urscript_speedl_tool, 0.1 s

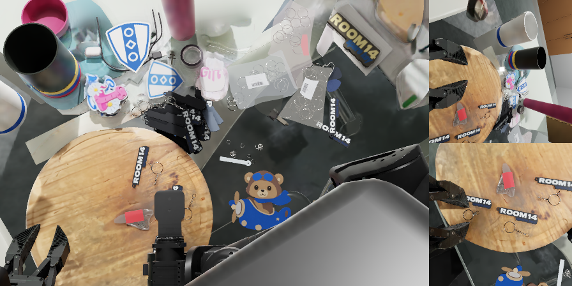R -81 935 -65, -7 100 0, 100 7 3, 32. L -299 848 -2, 4 67 74, 100 0 -6, 32. Camera 972, 0 98 18, 100 0 0

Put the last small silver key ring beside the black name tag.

speedl(in_tool([0.032, 0.018, -0.065, -0.06, 0.11, 0.08]), a=5) # right
rq_move(170) # right
speedl(in_tool([0.000, 0.000, 0.000, 0.00, 0.00, 0.00]), a=5) # left
rq_move(163) # left
